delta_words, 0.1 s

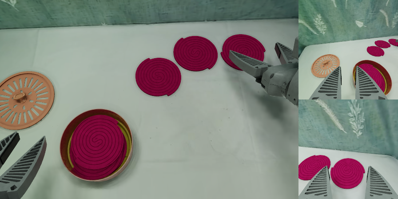R 268 485 346, -14 53 84, 98 -2 18, 112. L -218 393 88, 12 58 81, 99 1 -15, 42. Camera 538, -1 92 40, 100 1 0

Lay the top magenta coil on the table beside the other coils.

R right 2 up 23 near 22 tipaway 5 tipleft 1 open 1 L right 0 open 2
